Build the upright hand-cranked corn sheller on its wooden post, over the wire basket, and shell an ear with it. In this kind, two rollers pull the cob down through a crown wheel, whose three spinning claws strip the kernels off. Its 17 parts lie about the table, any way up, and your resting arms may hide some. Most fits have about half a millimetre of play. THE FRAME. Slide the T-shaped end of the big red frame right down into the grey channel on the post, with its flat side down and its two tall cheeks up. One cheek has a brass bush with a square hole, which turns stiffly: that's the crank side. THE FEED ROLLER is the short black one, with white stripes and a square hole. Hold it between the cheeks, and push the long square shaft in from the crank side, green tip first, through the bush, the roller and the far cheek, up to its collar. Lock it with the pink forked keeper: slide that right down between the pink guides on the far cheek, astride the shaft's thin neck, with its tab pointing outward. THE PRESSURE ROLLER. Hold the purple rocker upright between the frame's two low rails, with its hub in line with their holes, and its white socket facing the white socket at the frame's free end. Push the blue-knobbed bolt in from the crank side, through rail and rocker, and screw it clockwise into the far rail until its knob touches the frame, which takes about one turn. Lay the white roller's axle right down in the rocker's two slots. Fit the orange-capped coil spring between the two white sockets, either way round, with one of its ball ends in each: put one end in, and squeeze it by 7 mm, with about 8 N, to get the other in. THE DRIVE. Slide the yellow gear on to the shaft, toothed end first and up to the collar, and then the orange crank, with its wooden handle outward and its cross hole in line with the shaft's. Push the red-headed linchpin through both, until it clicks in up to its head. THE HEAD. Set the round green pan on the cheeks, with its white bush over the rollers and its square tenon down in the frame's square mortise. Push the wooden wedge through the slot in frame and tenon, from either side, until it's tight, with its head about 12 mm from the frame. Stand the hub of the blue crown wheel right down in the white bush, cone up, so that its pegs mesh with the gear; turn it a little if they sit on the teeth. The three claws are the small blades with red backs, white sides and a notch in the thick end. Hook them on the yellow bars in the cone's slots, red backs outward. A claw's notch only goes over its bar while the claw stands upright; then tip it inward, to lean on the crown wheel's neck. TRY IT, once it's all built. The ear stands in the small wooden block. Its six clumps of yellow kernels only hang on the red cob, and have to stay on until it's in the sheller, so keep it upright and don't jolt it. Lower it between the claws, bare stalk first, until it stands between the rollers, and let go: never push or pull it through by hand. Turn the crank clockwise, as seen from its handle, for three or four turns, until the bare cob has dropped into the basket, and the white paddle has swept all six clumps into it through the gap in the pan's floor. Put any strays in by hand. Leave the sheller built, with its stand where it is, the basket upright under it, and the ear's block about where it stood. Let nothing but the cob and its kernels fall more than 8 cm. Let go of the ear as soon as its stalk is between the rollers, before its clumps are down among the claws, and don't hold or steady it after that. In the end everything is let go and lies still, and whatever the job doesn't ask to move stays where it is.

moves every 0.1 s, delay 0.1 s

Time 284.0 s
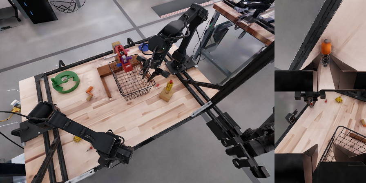C560 R511637349457576451420493560025 L471690271500600500415500553012

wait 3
L502486502500500499490
L504471504501500498490
L514470512501498490490
L522477519502497484490
L518489516502497488490
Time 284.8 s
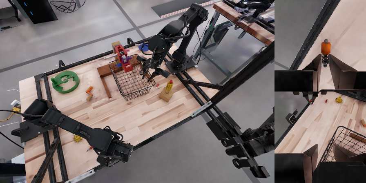C560 R511637349457576451420493560025 L474682274507600500414506551012

L517488516502497488490
L519484519502496485490
L516488517502497488490
L514486519503496488490
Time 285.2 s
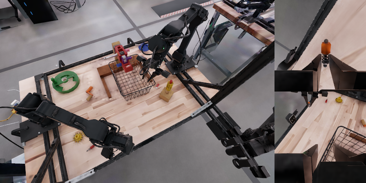C560 R511637349457576451420493560025 L482676281526597504415521548012

L517480523503495484490
L519475530504493481490
L518474531504493481490
L514474531504493481490
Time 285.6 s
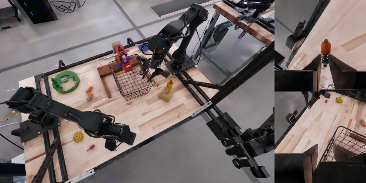C560 R511637349457576451420493560025 L488669291545589511417536543012

L511473532505492482490
L508470532505491482490
L505470532504491482490
L501470532504491483490
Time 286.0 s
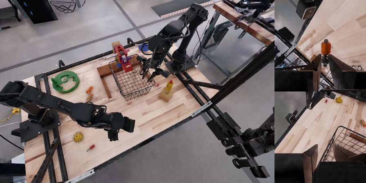C560 R511637349457576451420493560025 L493658303564574522425554537012

L499469534504490483490
L498469533505490483490
L498470533505489483490
L499471533504489483490
